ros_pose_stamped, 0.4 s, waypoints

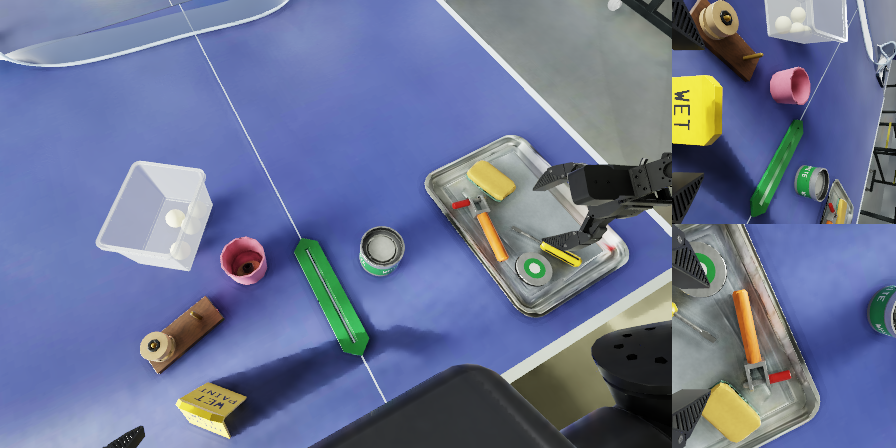R 254 -486 129, 29 13 -95, 89 -39 22, 92. L 209 223 137, 58 -59 -55, -71 -70 0, 105. Camera 145 5 756, 39 -20 -90, -45 -89 0
right_pose: {position: {x: 0.2544, y: -0.4863, z: 0.1293}, orientation: {x: 0.819, y: 0.550, z: 0.160, w: 0.027}}
right_gripper: {position: 0.0920}
left_pose: {position: {x: 0.2086, y: 0.2232, z: 0.1370}, orientation: {x: 0.813, y: -0.339, z: 0.436, w: 0.183}}
left_gripper: {position: 0.1046}

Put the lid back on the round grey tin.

right_pose: {position: {x: 0.2231, y: -0.4816, z: 0.1093}, orientation: {x: 0.681, y: 0.727, z: 0.087, w: 0.019}}
left_pose: {position: {x: 0.2093, y: 0.2235, z: 0.1362}, orientation: {x: 0.813, y: -0.339, z: 0.436, w: 0.183}}
left_gripper: {position: 0.1041}
